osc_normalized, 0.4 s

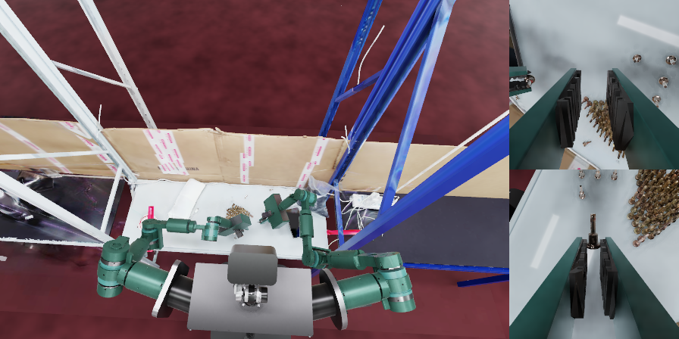R 344 -36 99, -18 51 -84, 94 34 0, 10. L 297 57 108, 14 -41 -90, -31 85 -43, 19. Camera -93 -2 1517, 46 1 -89, 5 -100 1

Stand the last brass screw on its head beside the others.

[0.000, 0.000, 0.000, 0.000, 0.000, 0.000, 0.80, 0.101, -0.174, 0.111, -0.519, -0.189, -0.004, 0.53]
